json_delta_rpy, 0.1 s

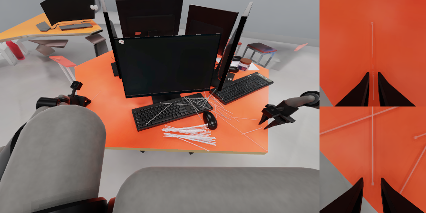R 405 -430 28, -11 32 -94, 95 30 0, 26. L 588 492 13, 74 -20 -64, -26 -96 0, 13. Base. Camera 64 61 509, 70 1 -72, 1 -100 -1

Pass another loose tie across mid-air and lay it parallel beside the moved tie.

{"right": {"position": {"x": 0.7, "y": 0.0, "z": -3.5}, "grip": 0.30}, "left": {"rotation": {"roll": -0.1, "pitch": 0.1, "yaw": 0.2}, "grip": 0.15}}
